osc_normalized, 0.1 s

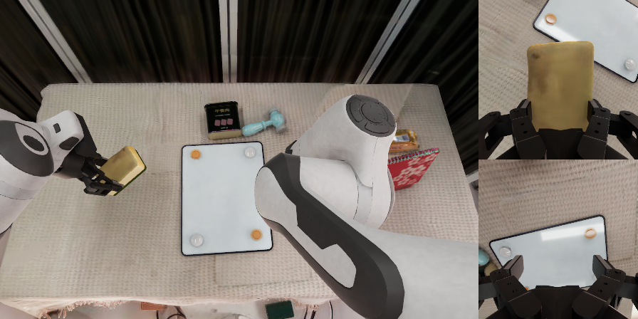R 500 -24 165, -1 21 -98, -100 2 1, 85. L 480 355 127, 14 -41 -90, -76 -63 17, 59. Camera 260 47 847, 39 4 -92, 15 -99 3

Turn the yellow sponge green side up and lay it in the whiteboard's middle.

[-0.022, 0.029, 0.018, 0.153, 0.000, -0.008, -0.99, -0.011, -0.088, 0.009, -0.121, -0.060, -0.061, 0.55]
